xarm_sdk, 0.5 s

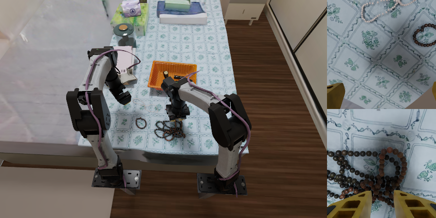R 280 -27 69, -2 0 -100, 18 -98 -1, 23. L 348 246 156, 1 -9 -100, -77 -64 5, 93. Camera -138 14 843, 52 3 -85, 5 -100 0
right.set_servo_cartesian([280.3, -26.7, 68.7, -179.6, 1.0, 10.2])
right.set_gripper_position(205)
left.set_servo_cartesian([348.1, 245.7, 155.7, 177.0, -4.3, -50.0])
left.set_gripper_position(842)

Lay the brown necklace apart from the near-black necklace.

right.set_servo_cartesian([280.1, -25.6, 64.6, -180.1, 1.2, 9.7])
right.set_gripper_position(194)
left.set_servo_cartesian([339.6, 281.9, 192.5, 179.3, -6.7, -43.1])
left.set_gripper_position(848)
